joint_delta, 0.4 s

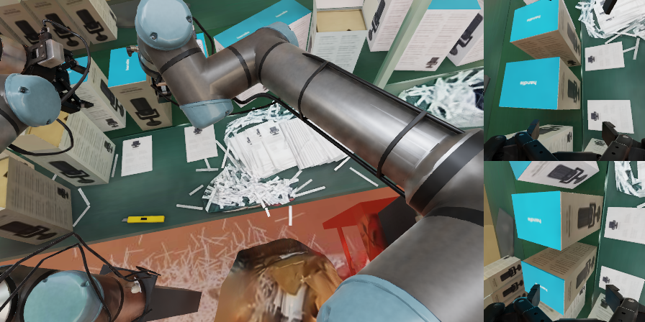R joints 135 -55 66 -141 -86 -70, 514 339 292, 40 50 -77, -76 -28 -58, 88. L joints 95 -104 119 -131 -99 -104, 468 516 274, 43 -12 -89, -87 -32 -37, 87. Camera 77 2 749, 44 16 -88, 18 -98 -9

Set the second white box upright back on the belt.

R500498504499500500500 L499497502501501499501
